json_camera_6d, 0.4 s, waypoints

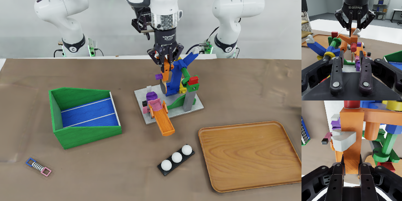R 57 -122 896, 6 76 64, 95 -25 20, 23. L 9 -267 977, 31 90 -32, -94 23 -24, 35. Camera 896, 2 -58 -82
{"right": {"position": [0.057, -0.122, 0.896], "rotation": [-0.315, -0.596, 0.738, 0.947, -0.247, 0.205], "gripper": 0.023}, "left": {"position": [0.009, -0.267, 0.977], "rotation": [0.144, -0.377, -0.915, -0.941, 0.233, -0.244], "gripper": 0.035}}

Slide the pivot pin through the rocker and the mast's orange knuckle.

{"right": {"position": [0.057, -0.122, 0.896], "rotation": [-0.316, -0.599, 0.736, 0.947, -0.244, 0.207], "gripper": 0.000}, "left": {"position": [0.006, -0.248, 0.973], "rotation": [0.132, -0.366, -0.921, -0.947, 0.229, -0.226], "gripper": 0.036}}
